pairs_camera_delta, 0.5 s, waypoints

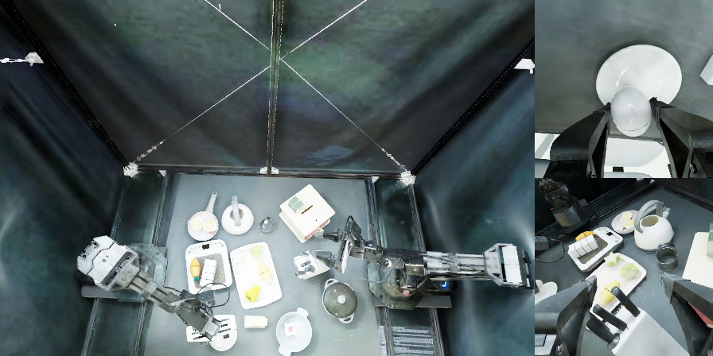R 153 212 1031, -92 -13 38, 37 -63 68, 61. L -166 524 1069, 5 53 84, 97 -23 9, 36. Camera 1241, 2 -44 -90

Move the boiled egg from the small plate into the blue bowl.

R: position x=+0 y=+0 z=+0 rotation rx=+0.0 ry=+0.0 rz=+0.0 | L: position x=+60 y=-23 z=-45 rotation rx=+7.7 ry=+14.4 rz=+9.3 grip=-6
